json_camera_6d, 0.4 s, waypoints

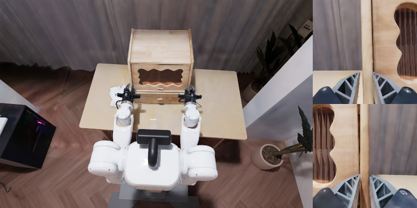R 218 -114 1203, 2 -80 60, 100 2 -1, 13. L -168 -123 1208, 8 -80 60, 100 7 -4, 16. Camera 1224, 0 -47 -88
{"right": {"position": [0.218, -0.114, 1.203], "rotation": [0.005, -0.602, -0.799, 1.000, 0.022, -0.011], "gripper": 0.013}, "left": {"position": [-0.168, -0.123, 1.208], "rotation": [0.015, -0.596, -0.803, 0.997, 0.074, -0.036], "gripper": 0.016}}

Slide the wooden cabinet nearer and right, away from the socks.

{"right": {"position": [0.243, -0.069, 1.174], "rotation": [0.005, -0.603, -0.798, 0.999, 0.029, -0.016], "gripper": 0.000}, "left": {"position": [-0.140, -0.081, 1.182], "rotation": [0.013, -0.601, -0.799, 0.995, 0.088, -0.050], "gripper": 0.000}}
